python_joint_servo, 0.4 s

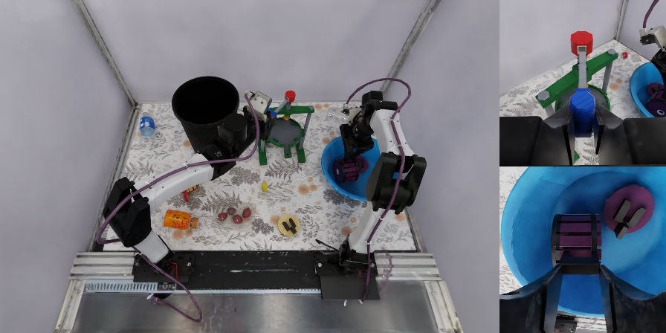R joints -9 109 96 -65 -6 -18, 374 -357 140, 23 6 -97, 18 -98 -1, 42. L joints -46 92 73 17 -9 -1, 382 -51 329, 80 -60 -2, -60 -80 1, 16. Camera -177 8 961, 51 1 -86, 1 -100 -1
right.servo_j([-0.153, 1.898, 1.675, -1.130, -0.097, -0.319])
right.gripper.move(0.042)
left.servo_j([-0.810, 1.612, 1.277, 0.303, -0.160, -0.019])
left.gripper.move(0.016)

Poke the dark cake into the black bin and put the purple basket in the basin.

right.gripper.move(0.000)
left.servo_j([-0.818, 1.637, 1.299, 0.306, -0.186, -0.026])
left.gripper.move(0.000)
